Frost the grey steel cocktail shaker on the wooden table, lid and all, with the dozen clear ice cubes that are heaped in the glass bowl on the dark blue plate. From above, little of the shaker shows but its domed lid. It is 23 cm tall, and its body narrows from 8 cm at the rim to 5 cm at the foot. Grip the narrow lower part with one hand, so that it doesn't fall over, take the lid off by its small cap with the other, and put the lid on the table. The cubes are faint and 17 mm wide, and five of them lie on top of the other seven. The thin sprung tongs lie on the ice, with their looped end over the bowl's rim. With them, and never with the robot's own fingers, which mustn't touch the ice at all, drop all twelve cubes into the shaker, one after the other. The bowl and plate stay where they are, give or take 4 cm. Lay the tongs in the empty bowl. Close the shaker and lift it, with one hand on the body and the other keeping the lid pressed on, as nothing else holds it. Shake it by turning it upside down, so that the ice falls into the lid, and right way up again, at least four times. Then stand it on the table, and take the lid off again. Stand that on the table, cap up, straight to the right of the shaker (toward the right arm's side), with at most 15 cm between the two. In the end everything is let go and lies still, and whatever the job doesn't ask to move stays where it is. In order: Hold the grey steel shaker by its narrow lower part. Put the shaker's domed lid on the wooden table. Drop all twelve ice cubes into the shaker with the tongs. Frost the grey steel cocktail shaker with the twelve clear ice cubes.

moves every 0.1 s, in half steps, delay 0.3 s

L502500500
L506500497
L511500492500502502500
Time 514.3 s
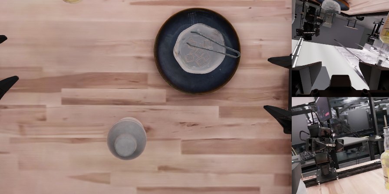C592 R554613253404480521518518597080 L442624265593503536464525590080

L515500490503504506500
L520498487503506506500
L528500482501506506500
L533502477501508506500
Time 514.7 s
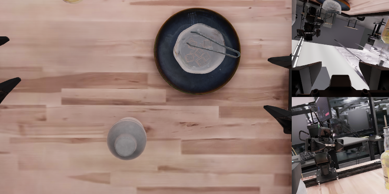C592 R554613253404480521518518597080 L444624264593504536465525590080

L537504475503508508500
L541508472503508510500
L544514466503510510500
L545518463505510509500
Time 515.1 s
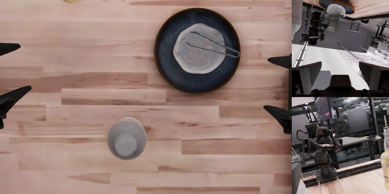C592 R554613253404480521518518597080 L449624260595508531468522592080

L549522459505512509500
L550528457505512509500
L548536453505512509500
L546542451505510509500
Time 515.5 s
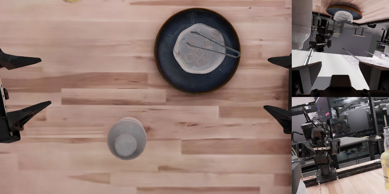C592 R554613253404480521518518597080 L458627253596514525473517595080

L544544451505510509500
L540552452505512509500
L533558451506512511500
L528560452505510509500
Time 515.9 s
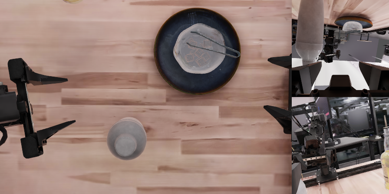C592 R554613253404480521518518597080 L467636243596521517480511597080

L524560454505510509500
L518560459505510507500
L515558464505508507500
L509554466505508505500
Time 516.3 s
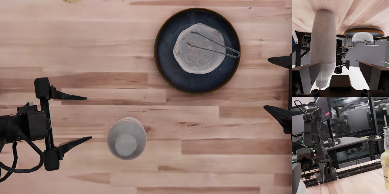C592 R554613253404480521518518597080 L473648233596528511487506599080

L506548471505508505500
L501544478505506505500
L499536482503504504500
L500526488502504502500
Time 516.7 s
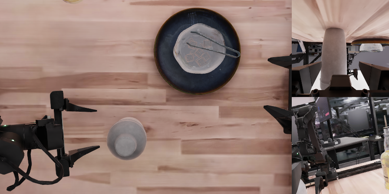C592 R554613253404480521518518597080 L476659226595532506493502600080

L501514494
L500506498
hold
hold
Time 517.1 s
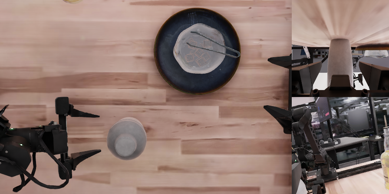C592 R554613253404480521518518597080 L476665223594534504496500600080

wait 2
R498498498
R495494495503498495500
R488492488507494491500
R481488480510490488500
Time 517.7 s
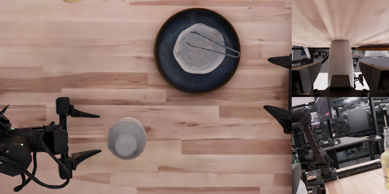C592 R554613253404480521518518597080 L476666223594534503497500600080

R472486474512488486500
R465484469514486482500
R457486466513486478500
R448492461513482476500
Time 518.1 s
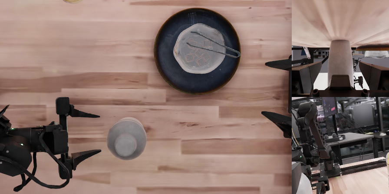C592 R551611250402485516514513598080 L476666223594534503497499600080

R440498460513482476500
R433506457511482474500
R429512457508480473500
R428520460508480473500
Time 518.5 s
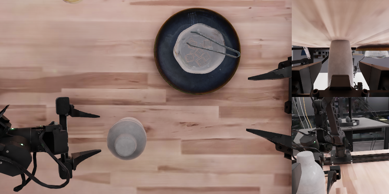C592 R542608243400498504504503600080 L476666223594534503497499600080

R428528462506482473500
R430536465504484473500
R436534473501486476500
R442536478501486480500
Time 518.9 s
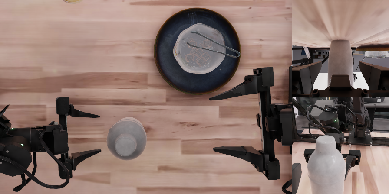C592 R528612234402518491490497599080 L476666223594534503497499600080

R453534482500490484500
R466528487498492488500
R481518493499496492500
R492510499
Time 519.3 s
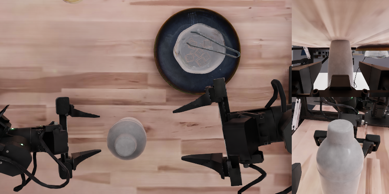C592 R516620229408534482481499598080 L476666223594534503497499600080

hold
hold
hold
hold
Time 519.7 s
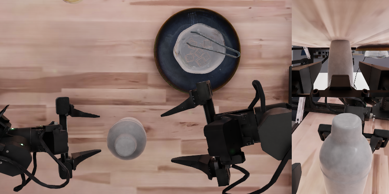C592 R512622228410538480478500598080 L476666223594534503497499600080

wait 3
R489502495 L510506501
R477502495 L520512501500500498500
R471502494 L528512500499500494500
R471502494 L528512500499500494500
R471504494 L526512500501500496500
R471502494 L526512500501500496500
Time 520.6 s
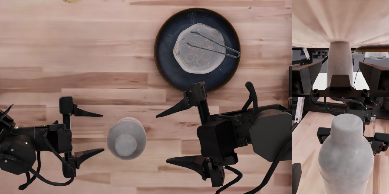C592 R510623227410539480478500598080 L477667223594534504496499600080

R473502494 L526510500499500494500
R477502495 L520508499
R479504495 L520506501
R479502495 L520502499502500498500
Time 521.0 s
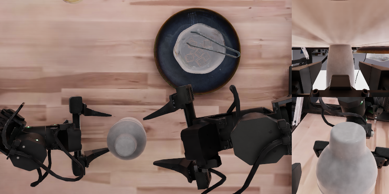C592 R504624226410539480478500598080 L483670223595530504496499600080

R481502497 L522500499
R483502496 L518502499500500498500
R485502496 L516500500
R485502496 L514500502500500498500
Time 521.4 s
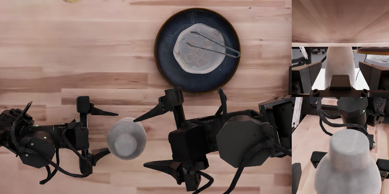C592 R499625225410539480478500598080 L487671223596528504496500600080

R488500498 L514500500
R488502498 L514500500
R490500497 L512500498500500498500
R492502499 L510500501
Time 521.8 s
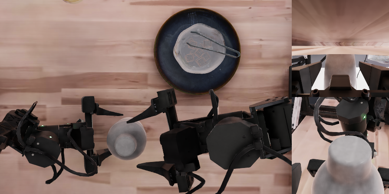C592 R497625225410539480478500598080 L490672223596527504496500600080

R492500497 L510498501
R492500497 L510500499502502498500
R492500499 L508500499
R494502499 L508498499
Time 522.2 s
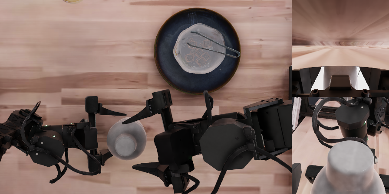C592 R494625224410539480478500598080 L492672224596526504496500600080

R494502497 L508500501
R492500497 L510500501
R492500499 L508500499
R492500499 L508498499500500498500
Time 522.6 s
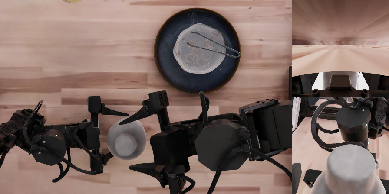C592 R493626224410539480478500598080 L494672224597526503497499600080

R492502497 L508500499
R492502497 L510500501
R496500499 L508500501
L504500499
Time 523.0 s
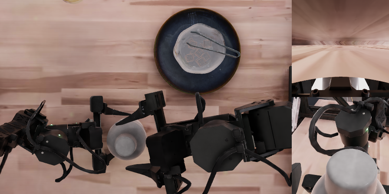C592 R491626223410539480478500598080 L495672224597525504496500600080

hold
hold
hold
R500500500500500502460 L502498500500500498484
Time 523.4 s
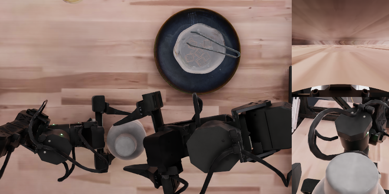C592 R490626223410539480478500598080 L496672224597525504496500600080

R500500500500500502460 L500498500500500498484
R500500500500500500460 L500500500500500500490
R500502500500500498477 L500500500500500500495
R500500500500500500486 L498500500500500500495
R502502500500500500486 L498500500500500500495
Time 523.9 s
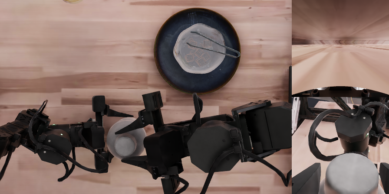C592 R490626223410538480478500598045 L496672224597524504496500600070

R502502500500500500486 L500500500500500500505
hold
hold
hold
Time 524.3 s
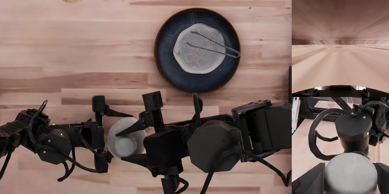C592 R490626223410538480478500598041 L496672224597525504496500600070

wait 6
R500488500
R500476498
R500468500
R500462500
R500464500
R500464500
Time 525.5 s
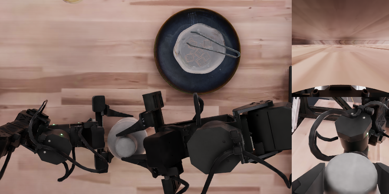C592 R491624223410539480478500598041 L496672224597524504496500600070

R498464500
R498470498
R500482500
R500492498
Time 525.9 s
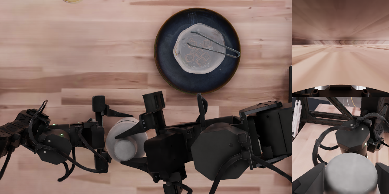C592 R491618223410539480478500598041 L496672224597524504496500600070

R498494500
R500494500
R500494500
R498496500
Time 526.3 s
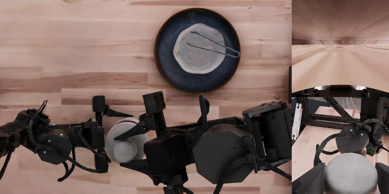C592 R491616223410539480478500598041 L496672224597524504496500600070

R498496500
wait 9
R514502500
R549510503502498500490
R588522508
R613538510502496498490
R617548512
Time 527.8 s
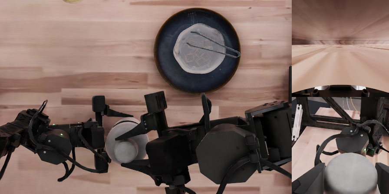C592 R493615223410538480478500598041 L496672224597524504496500600070

R601548512500496498490
R566536509
R527518504
R506504501
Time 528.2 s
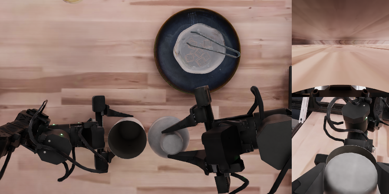C592 R514622226411539478476499597041 L496672224597524504496500600070

hold
hold
hold
hold
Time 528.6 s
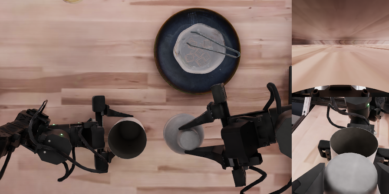C592 R520625226411539477475499597041 L496672224597524504496500600070

R500506498
R494518497
R487538496
R483556494
R485568494
R489574495
R498578498500498500490
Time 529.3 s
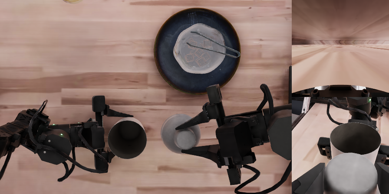C592 R518630226411539477475499597041 L496672224597524504496500600070

R504576499
R510572501
R514562502
R516550502
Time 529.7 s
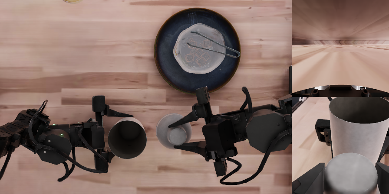C592 R517644225411539477475499597041 L496672224597524504496500600070

R514538502
R510524503
R504510501
hold
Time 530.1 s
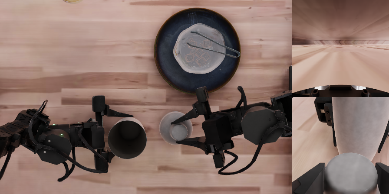C592 R520656225411539476474499597041 L496672224597524504496500600070

hold
hold
hold
R498506500
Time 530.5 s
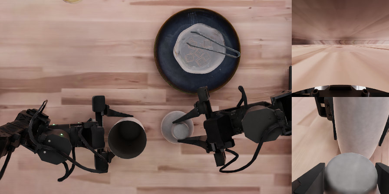C592 R521658225411539476474499597041 L496672224597524504496500600070

R498508500
R498510502
R500510500
R502510500
R500510500
R500510502
